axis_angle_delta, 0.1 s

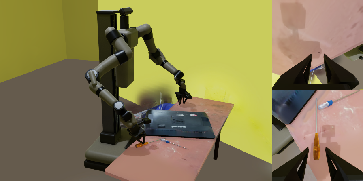R 288 -439 45, 29 33 -90, 76 -65 1, 49. L 430 251 29, -1 0 -100, -76 -65 1, 36. Base. Camera 671 -1719 851, -29 89 -34, 95 31 0

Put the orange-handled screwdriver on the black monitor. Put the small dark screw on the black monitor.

right position: 0.0 0.1 -0.5; rotation: 0.84 -0.44 -0.31 0.6; gripper: 5.0
left position: 0.1 -0.2 0.0; rotation: -0.72 -0.43 -0.54 0.2; gripper: 3.6
base: 0.0 0.0 0.0
